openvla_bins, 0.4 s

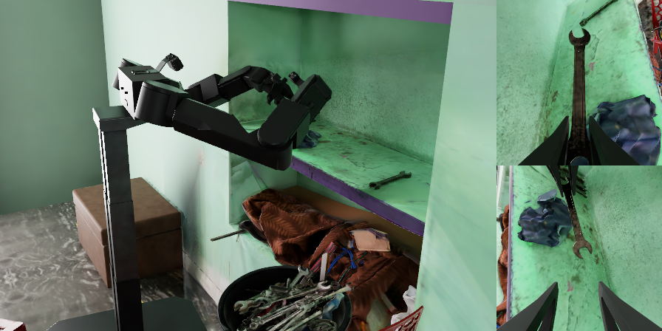R 221 -198 1796, 18 20 96, 74 -67 0, 42. L 169 -223 1986, 75 61 -27, -66 71 -22, 20. Camera 626, 0 -94 -34

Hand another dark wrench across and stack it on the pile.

126 127 153 128 124 123 108 137 131 112 140 152 135 0
